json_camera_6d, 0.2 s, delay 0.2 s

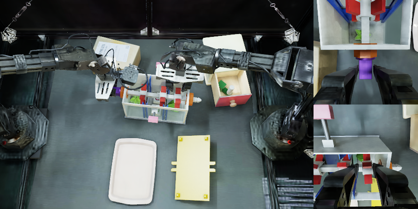R 72 -54 1030, 0 39 92, 99 11 -5, 27. L -151 -50 1052, 21 38 90, -12 92 -36, 27. Camera 1066, 0 -37 -93
{"right": {"position": [0.072, -0.054, 1.030], "rotation": [0.123, -0.914, 0.386, 0.992, 0.114, -0.045], "gripper": 0.027}, "left": {"position": [-0.151, -0.050, 1.052], "rotation": [0.971, 0.032, -0.235, -0.118, 0.925, -0.362], "gripper": 0.027}}

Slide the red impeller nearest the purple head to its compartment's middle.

{"right": {"position": [0.104, -0.078, 0.981], "rotation": [0.018, -0.920, 0.393, 1.000, 0.017, -0.007], "gripper": 0.026}, "left": {"position": [-0.152, -0.056, 1.039], "rotation": [0.971, 0.041, -0.234, -0.126, 0.924, -0.361], "gripper": 0.040}}
